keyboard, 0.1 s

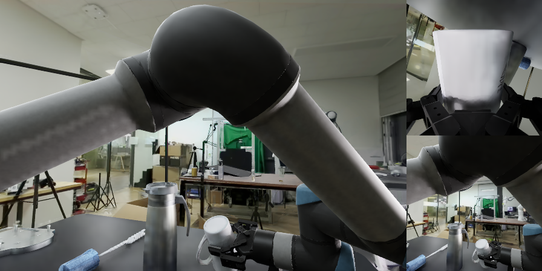R 46 241 573, -85 6 53, -48 37 -80, 77. Camera 350, 0 -8 100, 100 -1 0

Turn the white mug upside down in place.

> a1 w1 k2 j1 x40
